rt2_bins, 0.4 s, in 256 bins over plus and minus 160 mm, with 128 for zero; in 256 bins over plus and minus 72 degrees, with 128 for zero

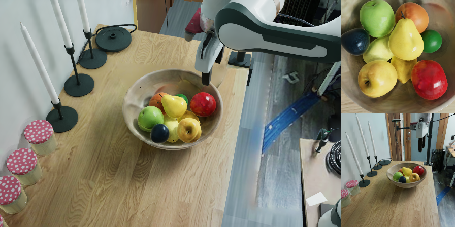R 463 -218 299, 0 0 -100, -26 -97 0, 80. Camera 455 521 1087, 10 -59 -80, -99 -16 0

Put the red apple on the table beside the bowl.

0 125 125 117 128 128 132 0
